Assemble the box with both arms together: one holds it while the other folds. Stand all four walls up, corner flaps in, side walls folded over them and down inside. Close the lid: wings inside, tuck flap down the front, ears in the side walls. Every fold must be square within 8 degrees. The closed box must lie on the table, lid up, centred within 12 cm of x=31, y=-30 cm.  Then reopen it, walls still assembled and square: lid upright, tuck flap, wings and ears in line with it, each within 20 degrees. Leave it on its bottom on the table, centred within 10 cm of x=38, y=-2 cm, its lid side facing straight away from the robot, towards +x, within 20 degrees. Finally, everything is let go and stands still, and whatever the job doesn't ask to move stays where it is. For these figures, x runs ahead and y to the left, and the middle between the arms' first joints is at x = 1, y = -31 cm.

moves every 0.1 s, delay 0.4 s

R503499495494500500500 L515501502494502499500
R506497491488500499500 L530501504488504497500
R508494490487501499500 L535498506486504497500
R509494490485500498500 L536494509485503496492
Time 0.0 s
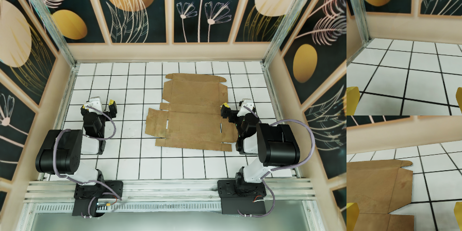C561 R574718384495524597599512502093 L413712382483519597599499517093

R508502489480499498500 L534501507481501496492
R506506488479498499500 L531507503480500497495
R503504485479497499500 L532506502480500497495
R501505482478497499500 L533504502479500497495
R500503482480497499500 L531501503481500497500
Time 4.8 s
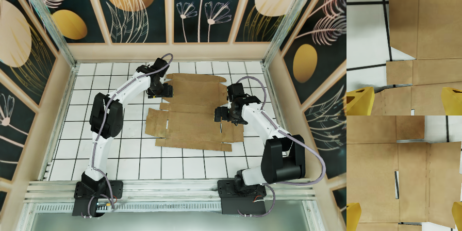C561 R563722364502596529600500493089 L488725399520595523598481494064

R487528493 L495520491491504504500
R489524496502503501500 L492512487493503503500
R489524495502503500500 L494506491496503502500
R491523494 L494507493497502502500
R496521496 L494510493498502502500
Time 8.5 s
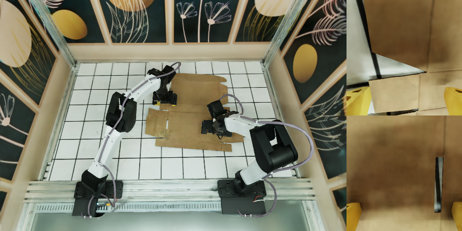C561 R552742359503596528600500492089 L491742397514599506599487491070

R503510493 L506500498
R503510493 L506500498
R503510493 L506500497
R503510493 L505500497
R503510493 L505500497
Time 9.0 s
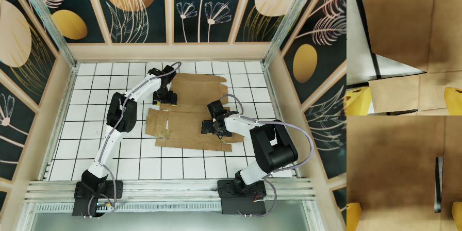C561 R552742359503596528600500492089 L491742397513599506599487492070

R503510493 L505500497
R503510493 L505500497
R503510493 L505500497
R503510493 L505500498
R503510493 L505500498
R503510493 L504500498
R503510494 L504500498
R503510493 L504500498
R503510493 L504500498
R503510494 L504500498
R503510493 L504500498
R503510493 L504500498
R503510493 L504500498
R503510493 L504500498
R503510493 L504500498
R503510493 L503500498
R503510493 L503500498
R503510494 L503500498
R503510493 L503500498
R503510493 L503498498499501498500
R503510493 L502496498499501497500
R503510493 L503492498498501494500
R503510493 L503490498498501492500
R503510493 L503489497498501491500
R503510493 L504486497498501489500
R503511493 L504483496498501489500
R503510493 L505481496498501488500
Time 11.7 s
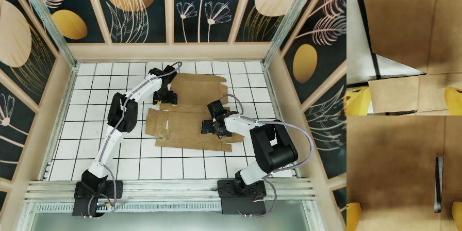C561 R552742359503596528600500492089 L491742397513599506599488494070

R503510493 L505482496499502490500
R503510493 L505482496499502491500
R503510493 L505483496500502492500
R503510493 L505483496500502493500
R503510493 L505483496500502493500
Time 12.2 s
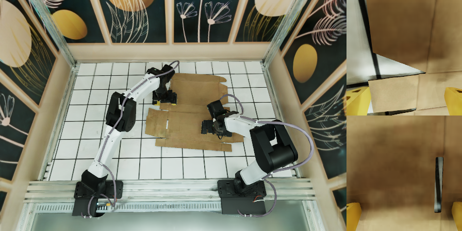C561 R552742359503596528600500492089 L491741397518598504598482495070

R503510493 L505483496500502493500
R503510493 L505483496500502493500
R503510493 L504483496500502493500
R503510493 L505483496500502493500
R503510493 L505483496500502493500
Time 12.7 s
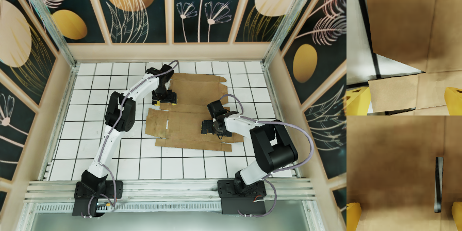C561 R552742359503596528600500492089 L491741397519598504598481495070

R503510493 L504483496500502493500
R503510493 L505483496500502493500
R503510493 L505483496500502493500
R503510493 L504483496500502493500
R503510493 L504482496500502493500
R503510493 L504481496500502493500
R503510493 L503481496500502494500
R503510493 L503481496500502494500
R503510493 L503481496500502494500
R503510493 L503481496500502494500
R503510493 L503481496500502494500
R503510493 L503481496500502494500
R503511493 L503481496500502494500
R503510493 L503481496500502494500
R503510493 L503481496500502494500
R503510493 L503481496500502494500
R503510493 L503481496500502494500
R503510493 L503481496500502494500
R503510493 L503481496500502494500
R503510493 L503481496500502494500
R503510494 L504479496500502494500
R503510493 L505477496500502494500
R503510493 L506474496500502494500
R503510493 L508472497500502493500
R503510493 L508472497500502493500
R503510493 L508473497500502493500
R503510493 L508475497501502493500
R503510493 L507476498501502493500
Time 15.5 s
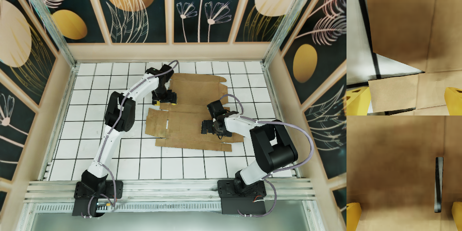C561 R552742359503596528600500492089 L491741397519598504598481495070

R503510493 L507476498501502494500
R503510493 L508476497501502494500
R503510493 L507476498501502493500
R503510493 L507476498501502493500
R503510493 L508476498501502494500
R503510493 L507476498501502494500
R503510493 L507476498501502493500
R503510493 L507477498501502493500
R503510493 L507477498501502494500
R500500500500500500500 L500500500500500500500
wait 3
L500497500
L501497500
L501497500
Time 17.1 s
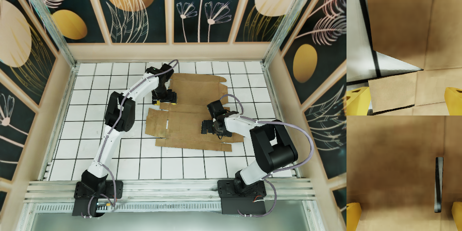C561 R552742359503596528600500492089 L491741397519598504598481495070

L500497500
L500497500
L500497500
L500497500
L500497500
L500497500
R500502500 L501496500
R500504500 L501494500
R500506500 L501493500
R500507500 L502492500
R500507500 L502490500
R500507500 L502489500
R500507500 L502490500
R500507500 L502492500
R500507500 L502493500
R500507500 L502494501
R500507500 L502493501
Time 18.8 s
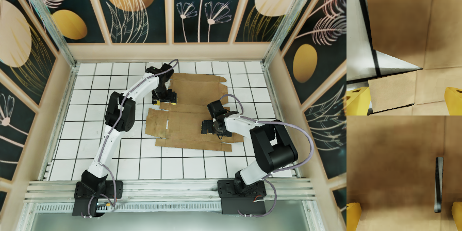C561 R552742359503596528600500492089 L491740397519598503598481495070

R500507500 L502495501
R500507500 L501498501
R500507500
R500507500
R500507500
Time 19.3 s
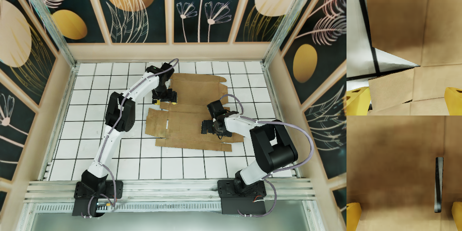C561 R552742359503596528600500492089 L491738396519598503598481495070

R500507500
R500507500
R500507500
R500509500 L501497498503501501500
R500510500 L504493496505501501500
R500510500 L501497496505502505500
R500510500 L498499498505501509500
R500510500 L497505501505501510500
R500510500 L497510501504500511500
R500510500 L498509502503500509495
R500510500 L493508507503499509495
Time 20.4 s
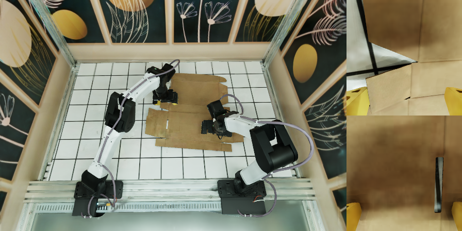C561 R552742359503596528600500491089 L492738395516599505599484494070

R500510500 L475506517504496511490
R500510500 L463504523504494513492
R500510500 L459502522504493514486
R500510500 L460502521504493514489
R500510500 L459506520503493514494
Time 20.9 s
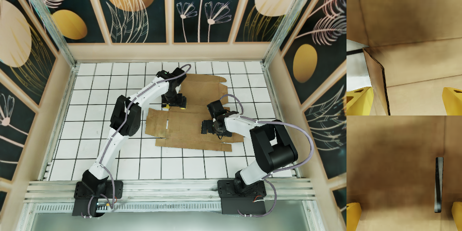C561 R552742359503596528600500491089 L504737389520598505597481486062

R500510500 L460506520503494514488
R500510500 L461507520503494514488
R500510500 L461509519503494514480
R500510500 L460511519503494515485
R500510500 L459515520503494516482
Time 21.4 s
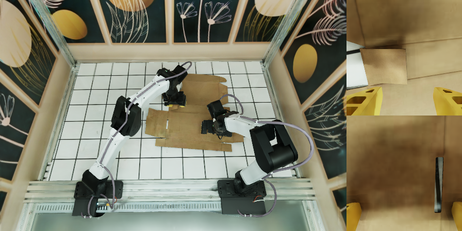C561 R552742359503596528600500491089 L505733390521598505597480487042

R500510500 L458518521504494517489
R500510500 L457518521504494517491
R500510500 L457516520504494517500
R500510500 L458514520504494516500
R500510500 L459512521504495516500
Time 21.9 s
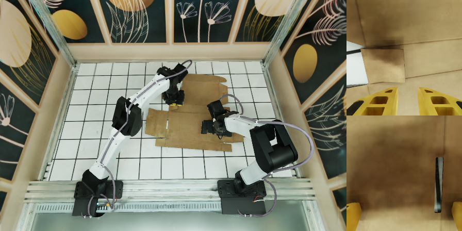C561 R552742359503596528600500491089 L505733391520598505597480488012

R500510500 L459511521505495516500
R500510500 L459512521505495515500
R500510500 L461512517505496515493
R500510500 L465510516505496514493
R500510500 L472510511504497512500
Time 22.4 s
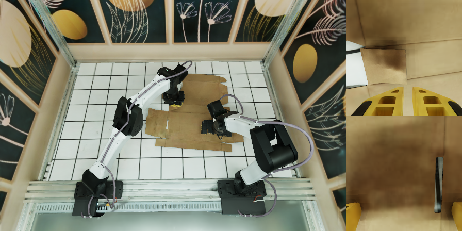C561 R552742359503596528600500491089 L504734391518598504598482489007

R500510500 L482508506503499510500
R500510500 L490505503503501507500
R500510500 L494502503503501505500
R500510500 L497499502502501503500
R500510500 L500498503
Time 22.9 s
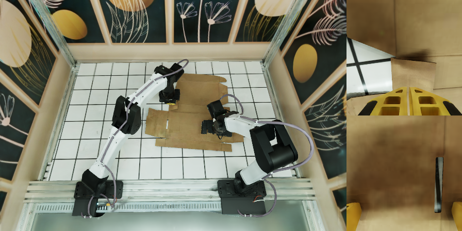C561 R552742359503596528600500491089 L496736394510599506599490493000

R500510500 L501497502
R500510500 L502497502
R500510500 L503497502
R500510500 L503497502
R500510500 L503497502
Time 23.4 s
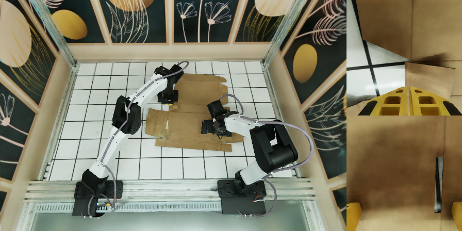C561 R552742359503596528600500491089 L494738395504600508600496493000

R500510500 L502497501
R500510500 L501498500
R500510500
R500510500
R500510500
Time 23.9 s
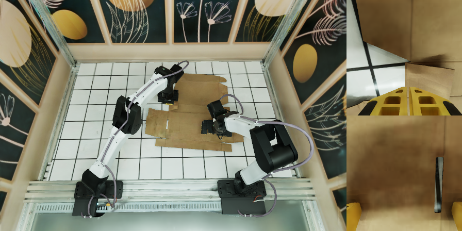C561 R552742359503596528600500491089 L494737396505600509600496492000

R500510500 L501499499501500500520
R500510500 L502497498503500500520
R500510500 L502496498505499501534
R500510500 L504491500508499501521
R500510500 L509477506512499499530
R500510500 L513475506513499498520
R500510500 L515478506513499497521
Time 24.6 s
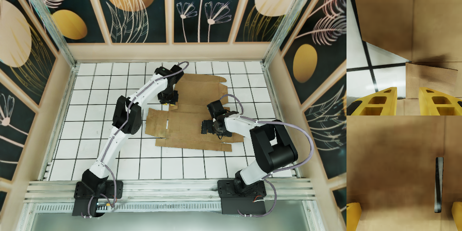C561 R552742359503596528600500491089 L492741393501600505600499492034

R500510500 L516481506513499498512
R500510500 L518483506512499498518
R500510500 L521485506512499498512
R500510500 L521491506510499496506
R500510500 L521496505509499495500
